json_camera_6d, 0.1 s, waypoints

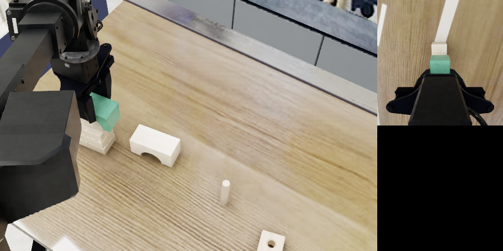R -117 -27 631, -1 57 82, 43 -74 52, 28. Camera 584, 0 -58 -81
{"arm": {"position": [-0.117, -0.027, 0.631], "rotation": [-0.901, -0.360, 0.243, 0.434, -0.736, 0.519], "gripper": 0.028}}

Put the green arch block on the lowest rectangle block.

{"arm": {"position": [-0.133, -0.024, 0.640], "rotation": [-0.904, -0.351, 0.245, 0.428, -0.732, 0.530], "gripper": 0.017}}
